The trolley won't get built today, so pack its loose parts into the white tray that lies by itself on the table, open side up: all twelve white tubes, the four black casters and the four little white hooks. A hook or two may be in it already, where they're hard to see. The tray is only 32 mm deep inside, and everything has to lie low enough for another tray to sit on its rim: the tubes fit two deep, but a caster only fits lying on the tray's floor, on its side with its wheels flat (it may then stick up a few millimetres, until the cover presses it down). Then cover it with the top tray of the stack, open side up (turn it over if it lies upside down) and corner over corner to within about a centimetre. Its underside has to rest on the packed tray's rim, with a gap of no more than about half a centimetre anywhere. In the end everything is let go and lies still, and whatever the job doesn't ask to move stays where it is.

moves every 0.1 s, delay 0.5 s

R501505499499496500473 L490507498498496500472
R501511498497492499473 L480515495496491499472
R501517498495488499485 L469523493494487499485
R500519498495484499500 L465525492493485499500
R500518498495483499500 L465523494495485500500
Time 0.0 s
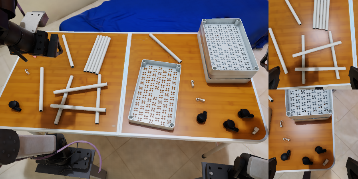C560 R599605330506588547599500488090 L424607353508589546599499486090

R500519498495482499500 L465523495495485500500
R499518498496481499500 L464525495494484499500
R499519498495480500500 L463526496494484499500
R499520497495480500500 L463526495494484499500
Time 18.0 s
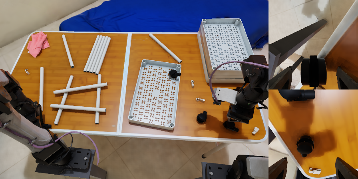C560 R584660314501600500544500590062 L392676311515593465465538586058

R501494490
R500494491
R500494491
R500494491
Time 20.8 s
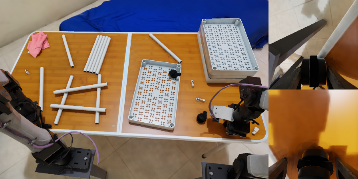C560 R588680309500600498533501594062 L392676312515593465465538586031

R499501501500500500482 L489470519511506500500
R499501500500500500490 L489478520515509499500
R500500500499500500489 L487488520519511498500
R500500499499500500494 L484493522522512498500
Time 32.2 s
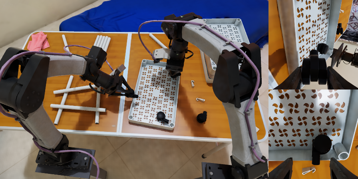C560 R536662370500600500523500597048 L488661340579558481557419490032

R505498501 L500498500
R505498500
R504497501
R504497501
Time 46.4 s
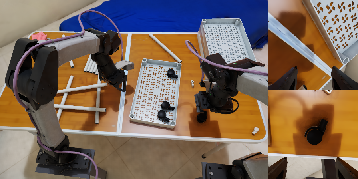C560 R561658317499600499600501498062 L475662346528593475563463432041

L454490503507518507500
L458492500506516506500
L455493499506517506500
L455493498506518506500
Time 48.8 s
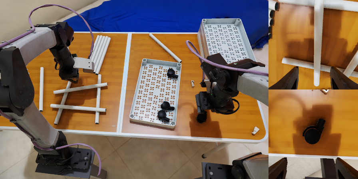C560 R561658316500600499600500497062 L429658359499600499514499401040

L499500495
L500501496
L500500497
hold
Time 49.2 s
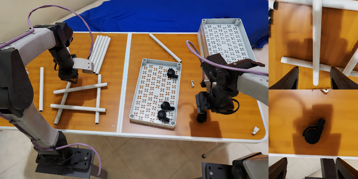C560 R561658316500600499600500497062 L428657358499600500514500401040

hold
hold
hold
R500504500500504500500 L501512501
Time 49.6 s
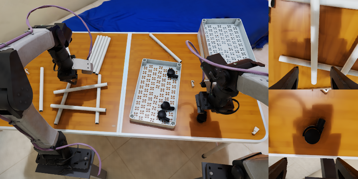C560 R561658316500600499600500497062 L428657357499600498514499401040

R500508500500508500500 L502524502500501500500
R500513500500514500500 L502537503
R499515501500517500500 L503545507501502500500
R499513502501516501500 L503542509
R498515503501519501500 L503538510
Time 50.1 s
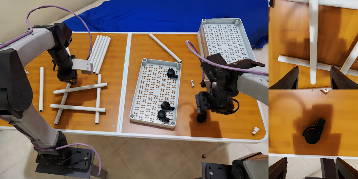C560 R561658316500600499600500497062 L428658356499600498514498401040

R498517504502522501500 L503532511503502500500
R499526504501520500500 L503530510503501500500
R499533504502516500500 L503530508
R498531505502511501500 L502523507
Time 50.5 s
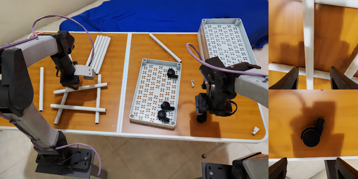C560 R562662316500600497599499486062 L428666355499600496514496401040

R498526507503507501500 L502516507
R497520509504504502500 L502511505
R497518508504502501500 L502509503
R498512506503502501500 L502509501499501500460
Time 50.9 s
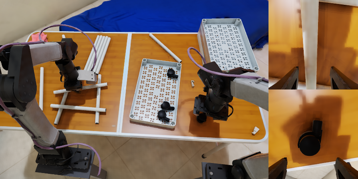C560 R562669315501600497595498469062 L428675355499600497514497401040

R498506506503502501500 L502509501499501500460
R498501505 L503509501499501500483
R499500503 L502508500499501500486
L501508500499501500486
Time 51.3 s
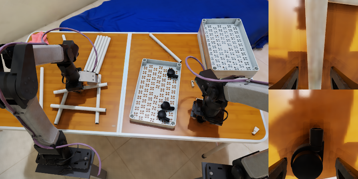C560 R562678315500600496593498464062 L428678357499600499514499401040

L501508499499501500486
L501508499
L501508499
L501495499
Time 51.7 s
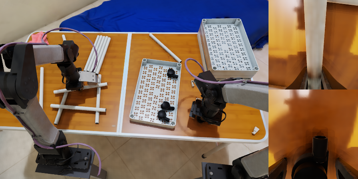C560 R561680316500600499593500463062 L428678357499600499514500401015

L501481499
R500499500500500500484 L507468500499498500490
R500499500500499500484 L512455502501495500490
R500499500500499500491 L515450503503493500490
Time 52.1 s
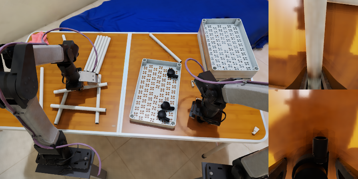C560 R561680316500600499593500462062 L428678357499600499514500401015

R500499500500499500491 L525458500504486501490
R500499500500499500491 L534471497503480502490
R500499500500500500494 L529483496502482502490
R500499500500500500494 L531486499504478502490
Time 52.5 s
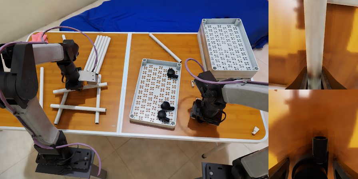C560 R561680316500600499592500462051 L429675357499600497514497401015

R500499500500500500494 L532486503506474502490
R500499500500500500495 L526486506506477502490
R500499500500500500494 L532487506506477502490
R500499500500500500494 L533489506506474502490
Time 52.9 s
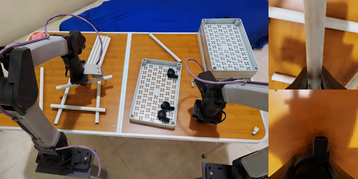C560 R561680316500600499592500462039 L440666356498600500523500403015

R500499500500500500504 L525492505505477502490
L530493504505476502490
L533492504505474503490
L527492506505478503490
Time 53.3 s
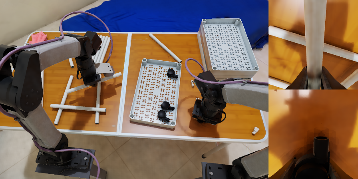C560 R561680316500600499592500462037 L450665356496600503540504408015

R500489501 L531492504505477503490
R500478501 L532492503505474503490
R499478502 L524492504504477503490
R499470504501498500500 L527492503504478503490
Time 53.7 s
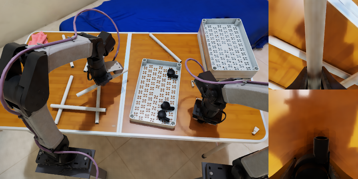C560 R561680316500600498592500462037 L459664356492600504557508418015

R500465502499496500500 L525492501504477504490
R501464500498495499500 L525492503504478505490
R502469502499489499500 L530492502504476505490
R504479501498484499500 L532492500504475505490
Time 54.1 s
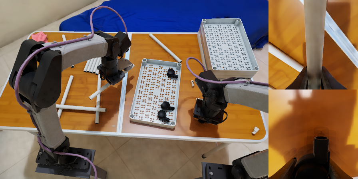C560 R561677316500600499592500462037 L470664356490599506569511429015

R505488500497485499500 L524492500504478505490
R504492502498484499500 L520492499503479505490
R502494504499484500500 L514492498502481506490
R501495506500485500500 L514492500502483506490
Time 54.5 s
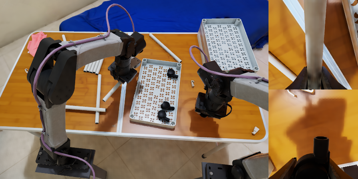C560 R561665318499600501594502466037 L482664356486599506581515444015

R500496507500487500500 L511493500502485506490
R500498506500490500500 L505493498502488505490
R500498506500490500500 L503493497502490505490
R501499506500490500500 L501493498502491504490
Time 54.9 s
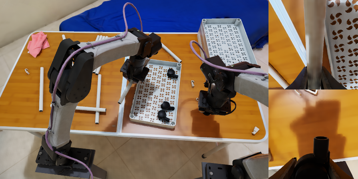C560 R562662318500600499598500479037 L492664356482598505590518460015

R500499507500490500500 L504493500502492504490
R500499508500490500500 L505494500502493504490
R500499508499490500500 L505494500502493504490
R500499508499489500500 L501494499502495504490
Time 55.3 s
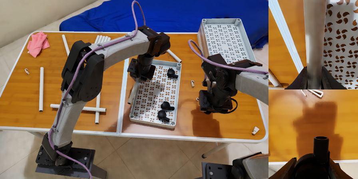C560 R562661319500600499599500489037 L496664356480598503593520471015

R501500507499488500500 L498494499502497504490
R500500506499491500500 L495494500501498504490
R500501505499494499500 L496494501502498503490
R499501505500496499500 L496495502502498503490
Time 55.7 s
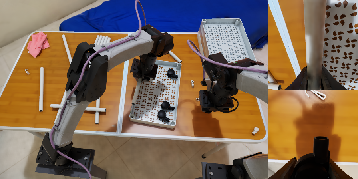C560 R563661319499600499600501497037 L499663356479598503595521476015

R499502504 L496495502502499503490
R499502504 L497495501
R499502504 L498497501
R499501504
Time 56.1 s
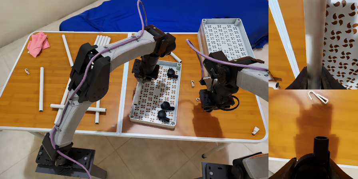C560 R563660320500600499600500506037 L500663356477597502595522478015

R499500504
R500500504
R500500503
hold
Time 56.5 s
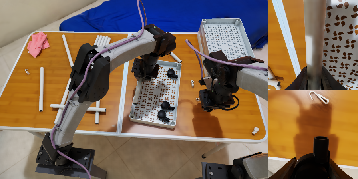C560 R563660320500600498600500508037 L499662356475597504595525480015

hold
hold
hold
hold
